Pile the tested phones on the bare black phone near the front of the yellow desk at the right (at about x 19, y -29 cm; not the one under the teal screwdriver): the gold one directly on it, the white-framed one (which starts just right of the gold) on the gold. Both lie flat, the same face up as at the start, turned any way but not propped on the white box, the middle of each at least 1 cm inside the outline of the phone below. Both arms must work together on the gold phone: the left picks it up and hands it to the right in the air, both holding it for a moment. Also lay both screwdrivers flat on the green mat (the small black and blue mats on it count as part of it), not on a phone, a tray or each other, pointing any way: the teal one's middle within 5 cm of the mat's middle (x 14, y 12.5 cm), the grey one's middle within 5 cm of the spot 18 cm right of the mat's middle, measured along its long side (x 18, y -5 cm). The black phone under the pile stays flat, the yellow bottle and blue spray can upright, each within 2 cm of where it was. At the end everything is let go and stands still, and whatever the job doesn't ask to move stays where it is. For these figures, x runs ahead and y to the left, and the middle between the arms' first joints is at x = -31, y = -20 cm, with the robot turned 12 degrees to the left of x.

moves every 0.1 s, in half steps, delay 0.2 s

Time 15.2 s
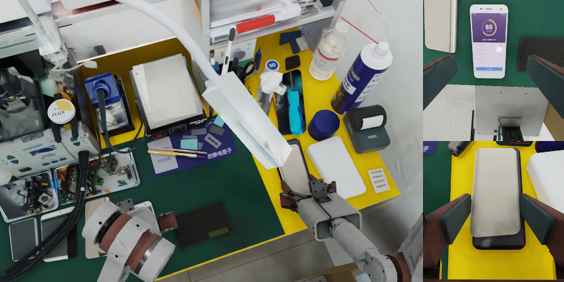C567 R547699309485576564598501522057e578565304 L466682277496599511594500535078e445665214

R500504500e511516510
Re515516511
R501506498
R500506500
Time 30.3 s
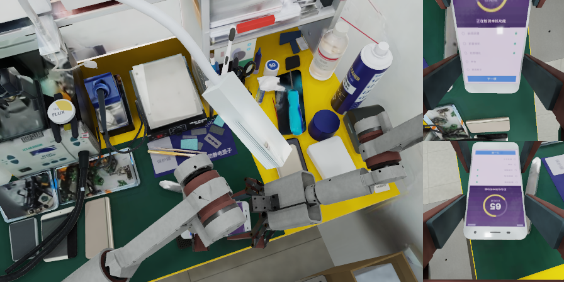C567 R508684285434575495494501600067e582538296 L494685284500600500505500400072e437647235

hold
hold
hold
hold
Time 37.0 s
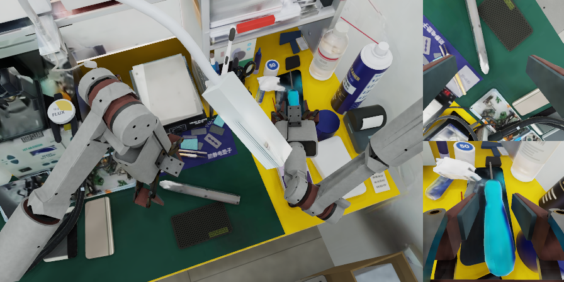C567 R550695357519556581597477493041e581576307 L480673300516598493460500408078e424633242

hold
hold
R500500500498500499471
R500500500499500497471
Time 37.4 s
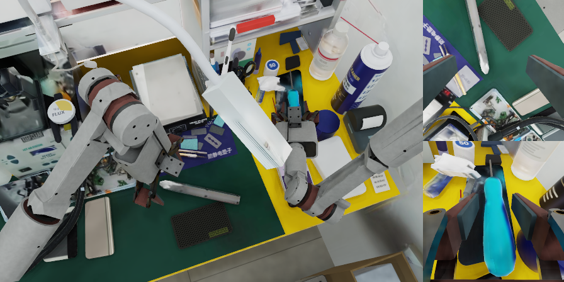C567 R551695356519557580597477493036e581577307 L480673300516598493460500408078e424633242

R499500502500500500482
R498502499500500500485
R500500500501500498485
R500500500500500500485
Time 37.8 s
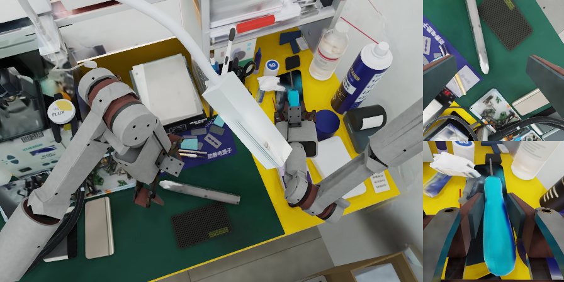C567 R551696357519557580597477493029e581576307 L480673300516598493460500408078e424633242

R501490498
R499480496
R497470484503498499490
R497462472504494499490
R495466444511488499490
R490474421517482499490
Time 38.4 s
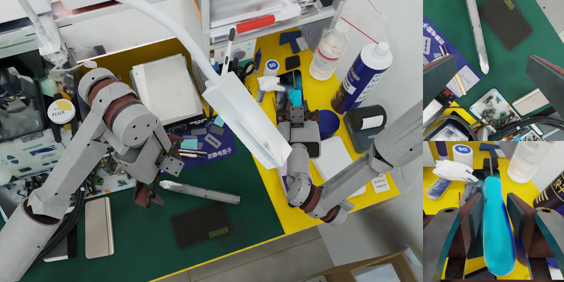C567 R551690353518556581597477494029e580574306 L480673300516598493460500408078e424633242

R472484405511472499490e473522487
R457488398506466500490e478524489
R444496408497460501490
R428506418490454499490
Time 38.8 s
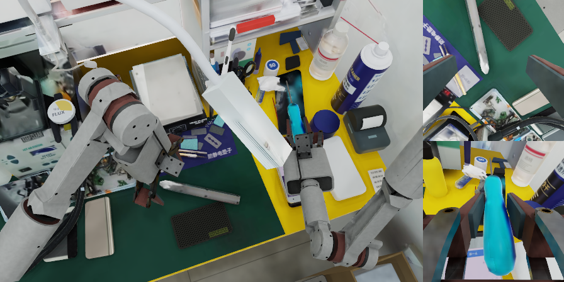C567 R545684334501547588597477511029e575573303 L480673300516598493460500408078e424633242

R420502430490454499490
R415504437490454499490e509492505
R411502444494456498490e512500508
R412506448496458499490
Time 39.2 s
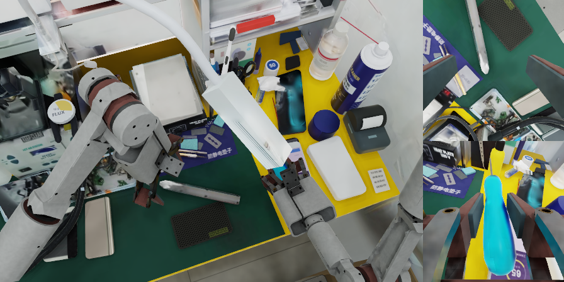C567 R527685317470554579586479547029e572571301 L480673300516598493460500408078e424633242

R403504449498456499490
R401500455501458498490
R408500460503462497490e502498501
R416500462503464497490e510506508
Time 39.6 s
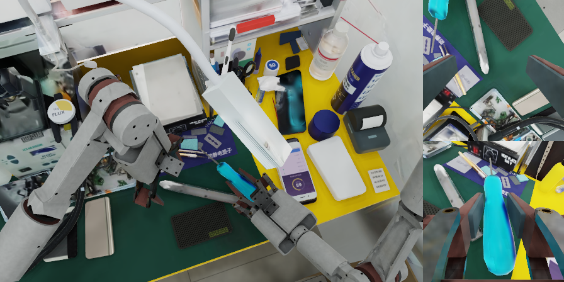C567 R504687304445557561562479575029e571570300 L480673300516598493460500408078e424633242

R434502470500472500490
R446500478500478500490
R464500486501486498490
R478498495502492501490e520518515
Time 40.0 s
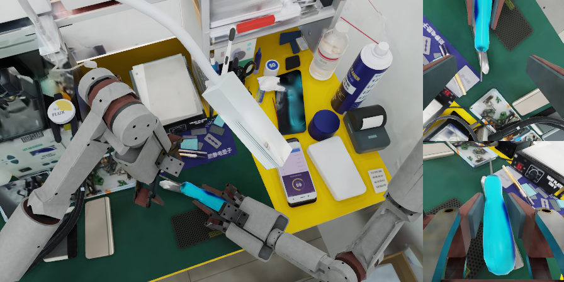C567 R492688298435558549546478586029e571570300 L480673300516598493460500408078e424633242

R489498496e522522518
hold
hold
hold
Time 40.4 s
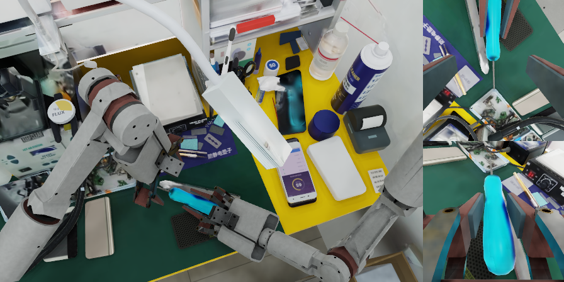C567 R489687296433557547542478588029e573571302 L480673300516598493460500408078e424633242

hold
L501508498500500500467
L503516499500498500467
L505534497500498500476
L508550496500498500494
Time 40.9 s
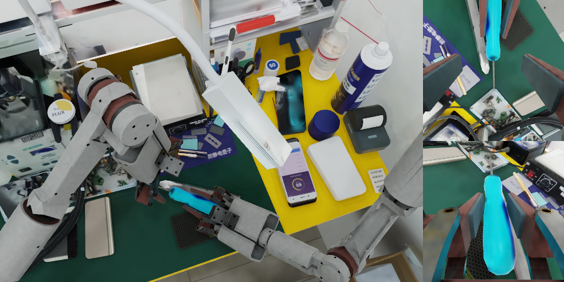C567 R489687296433557547542478588029e573571302 L480675300516598494461501408047e424635241

L506550496
L506544496500498500500
L506536496
L506530496
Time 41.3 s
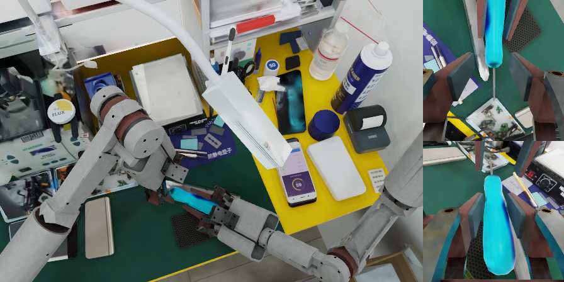C567 R489687296433557547542478588029e573571302 L482684300517598494462501407043e424638238

L503522497
L503518499
L500510500
hold
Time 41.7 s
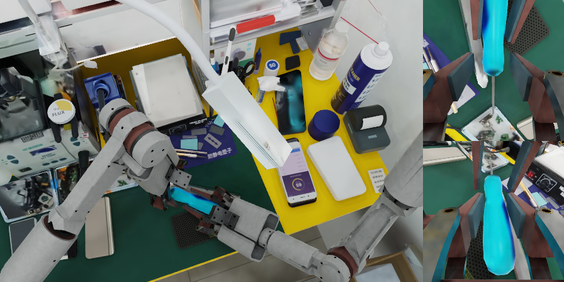C567 R489687296433557547542478588029e573571302 L482689299517598494463501407043e424641237

hold
hold
L501500498500500500470
L503500499500500500470
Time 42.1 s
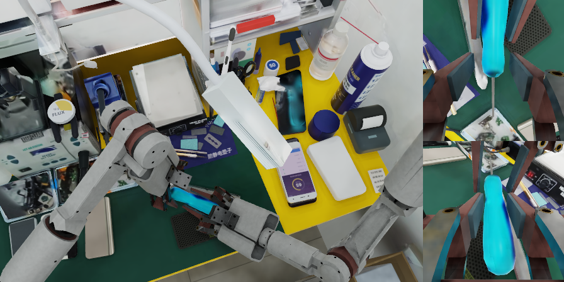C567 R489687296433557547542478588029e573571302 L482689299516598494463501407043e424641237

L500500500500500500481
L500500500500500500488
L502500501500500500488
L500500500500500500488
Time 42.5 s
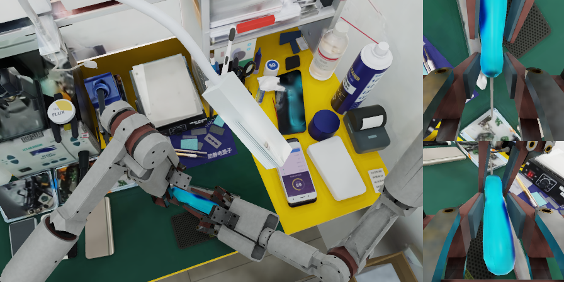C567 R489687297433557547543478588029e573571302 L482690299516598494463500407027e424641236

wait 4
R500500500500500500526
R500500500500500500526
R500500500500500500520
R502502501501500498505
hold
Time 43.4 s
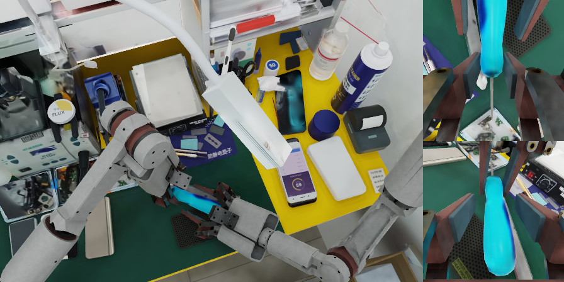C567 R488687297433557547543478588053e573571302 L482690299516598494463500407027e424641236

hold
hold
R503492499 L491500503
R508484496 L481500506
R525472495503504499500e520488511 L468500507500486500490
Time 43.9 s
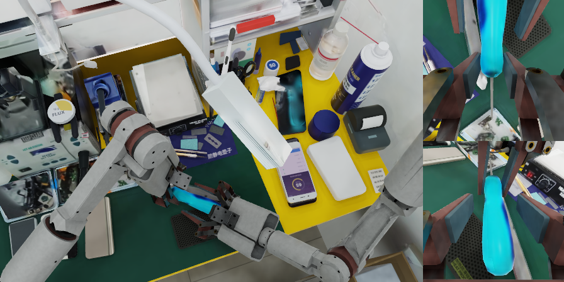C567 R489687297433557547543477588053e574570302 L482690299516598494462500407027e423641236

R540462498504508495500e522482511 L457500503500476500490
R556464508505516491500 L461500491500462500490
R567468515508520490500 L466500481500448500490
R557480512508516490500 L469502473498444499490
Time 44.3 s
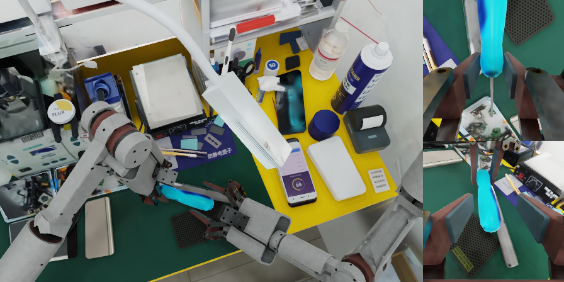C567 R497679298438557554548473583053e575566302 L474690300517599498481501402027e420644232

R546488513508514490500 L468502471498440499490
R531494508504508493500e508508507 L467504472500440500490
R518496504501504496500e517516514 L467504472500440500490
R508500502 L466502470500438500490
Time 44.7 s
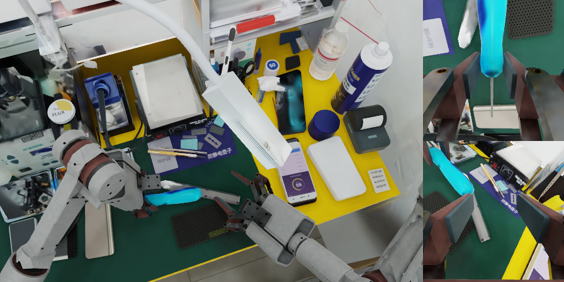C567 R507675301448558563554465576053e575564302 L466690294516599506533500406027e419653222

L466502470501438498490e524544453
L469504471501440498490e529540455
Re511516510 L471502474500442500490
Re513518511 L474502477500450500490
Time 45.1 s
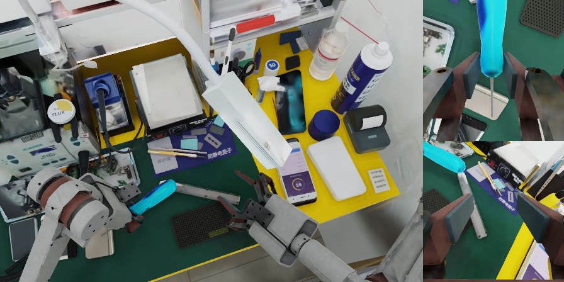C567 R508676301449558564555465576053e577565303 L457690288511599513574500433027e422661213

L478502478501456498490
L484516484500468500490
L490528491500480500490
L496526494498490499490
